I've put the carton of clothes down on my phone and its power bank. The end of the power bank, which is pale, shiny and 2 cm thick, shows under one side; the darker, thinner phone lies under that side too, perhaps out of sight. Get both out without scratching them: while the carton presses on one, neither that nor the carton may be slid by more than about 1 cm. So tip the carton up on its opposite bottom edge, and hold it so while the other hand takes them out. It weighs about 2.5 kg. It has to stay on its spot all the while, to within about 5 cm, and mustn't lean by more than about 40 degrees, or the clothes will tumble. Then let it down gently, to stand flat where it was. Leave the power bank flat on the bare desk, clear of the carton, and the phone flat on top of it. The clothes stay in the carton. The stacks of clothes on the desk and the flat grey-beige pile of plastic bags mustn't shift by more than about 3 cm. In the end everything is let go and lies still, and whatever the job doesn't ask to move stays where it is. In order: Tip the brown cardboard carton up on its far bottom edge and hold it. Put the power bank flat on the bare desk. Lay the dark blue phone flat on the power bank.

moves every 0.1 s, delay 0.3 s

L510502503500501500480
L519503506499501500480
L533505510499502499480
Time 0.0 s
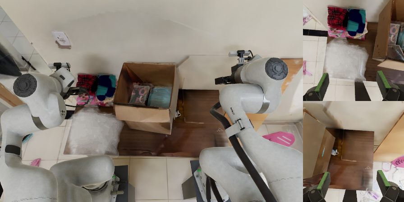C560 R589679378499587550600498506090e581639227 L407679367496587548600500508091e435639219

L544506514498503498500
L551507517498504497500
L542506515499503497500
L541505517499503497500
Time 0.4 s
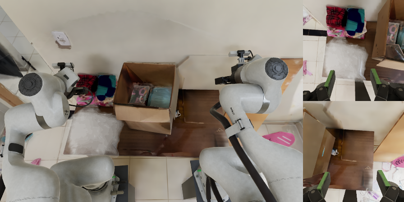C560 R589679378499587550600498506090e581639227 L413681368496588547600501506071e434638220

L542505517499502497500
L547504519499503497500
L540502517499502498500
L542501518499503497500
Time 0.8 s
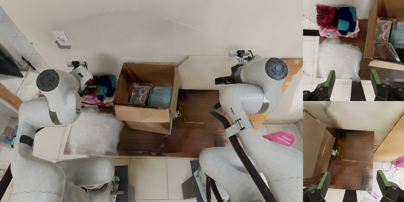C560 R589679378499587550600498506090e581639227 L425683371498589546600500503071e432635222

L544501518498503497500
L549502520498503497500
L542501517498502497500
L544501518498502497500
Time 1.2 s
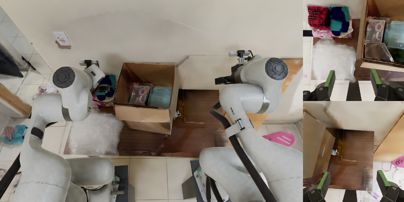C560 R589679378499587550600498506090e581639227 L436686374500590544600500500071e431632225

L545502519498503496500
L550502520498503496500
L542501517499503496500
L544502518498503497500
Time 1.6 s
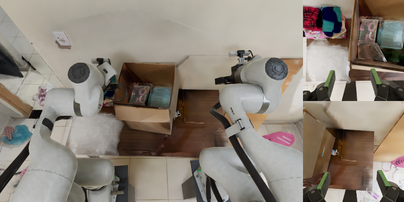C560 R589679378499587550600498506090e581639227 L448687377501591542600500498071e430627231

L546502518498503497500
L551503519498503496500
L544502517498502496500
L545502517498502496500
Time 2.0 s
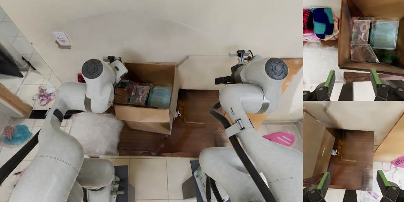C560 R589679378499587550600498506090e581639227 L459689380503591541600499495071e430623237

L547503518498502496500
L552503519498503496500
L545502516498503496500
L546503517497503496500
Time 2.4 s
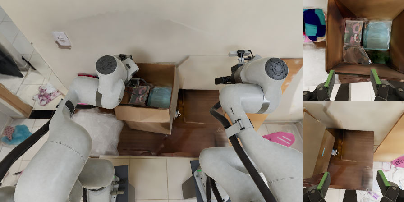C560 R589679378499587550600498506090e581639227 L470691384505592539600498492071e432619245

L547503518497503496500
L551503519497503496500
L544502516498502496500
L544503518498502497500
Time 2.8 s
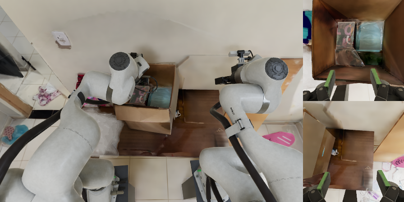C560 R589679378499587550600498506090e581639227 L482693387507593537599497489071e434616253

L544503519498502497500
L548503521498502498500
L539502519
L539504521499502499500
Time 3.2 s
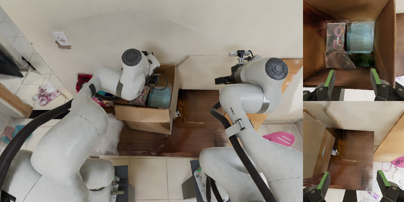C560 R589679378499587550600498506090e581639227 L495695389510593535599494486071e435613262

L540506522
L543508523
L537507520500501499500
L536513520
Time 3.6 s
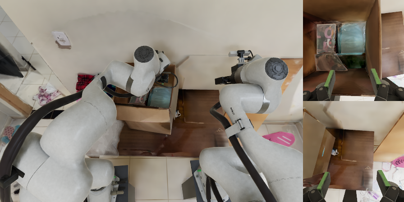C560 R589679378499587550600498506090e581639227 L507697392512594533598493484071e437612272

L534519520
L536525520
L531521517
L528526515
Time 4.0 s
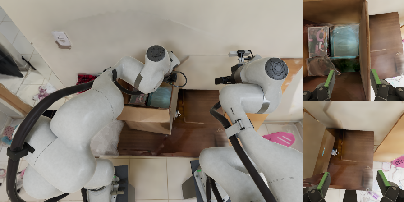C560 R589679378499587550600498506090e581639227 L517701395512594532598493483071e439612282

L522527514
L518528512
L516523510
L513519508
